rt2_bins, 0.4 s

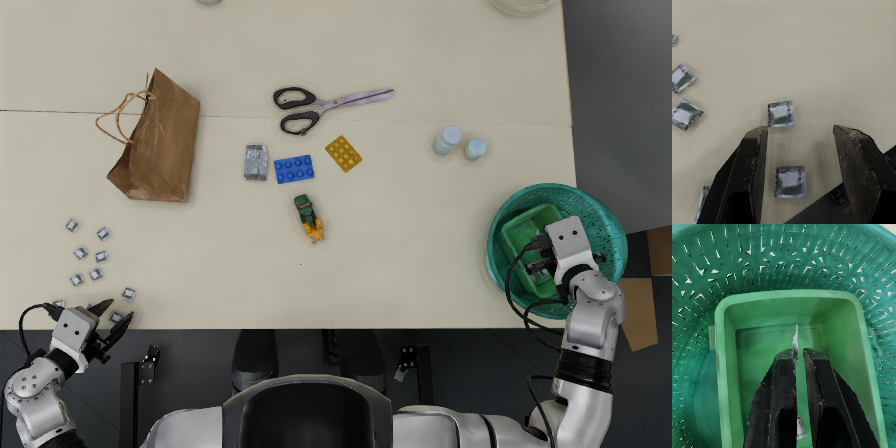R 267 -396 101, 63 4 -78, 34 -91 23, 3. L 147 323 34, 65 -41 -63, -51 -86 3, 36. Camera 163 4 855, 17 -6 -98, 0 -100 6

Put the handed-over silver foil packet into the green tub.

0 127 128 128 127 129 128 255 128 128 128 128 128 128 144
